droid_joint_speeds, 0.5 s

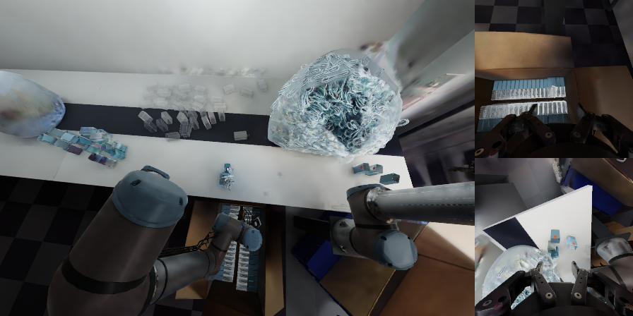R joints 9 -91 110 -73 -72 -157, 259 -733 870, 22 61 -76, -94 34 -1, 67. L joints -20 -53 125 -147 -91 -16, -18 48 517, 6 24 -97, 100 -5 5, 88. Camera 82 12 1432, 31 8 -95, 10 -99 -5

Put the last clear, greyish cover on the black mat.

[0.00, 0.00, 0.00, 0.00, 0.00, 0.00, 0.24, -0.04, 0.68, -0.13, -0.58, 0.01, 0.24, 0.00]
